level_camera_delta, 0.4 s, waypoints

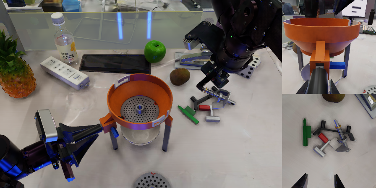R 184 398 397, 4 92 39, 76 -28 59, 29. L -115 477 290, 88 -4 47, 47 1 -88, 20. Camera 604, 0 76 65, 100 0 0

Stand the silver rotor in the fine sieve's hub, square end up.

R533523535503490485501 L500500500500500500480
